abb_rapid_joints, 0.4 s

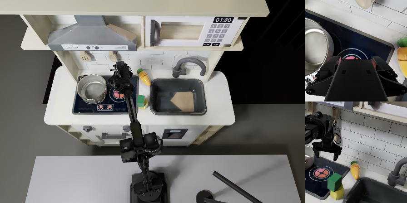R joints 11 15 -12 8 66 -11, 402 100 392, 32 19 -93, 36 -93 -7, 51. Camera 1 0 1051, 41 -4 -91, -5 -100 2
MoveAbsJ [11.5,15.4,-11.6,7.7,65.9,-10.9], vmax, fine, tool0;
g_MoveTo 50.7;

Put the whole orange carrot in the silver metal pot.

MoveAbsJ [2.1,16.8,-14.8,9.6,69.6,-26.2], vmax, fine, tool0;
g_MoveTo 51.4;
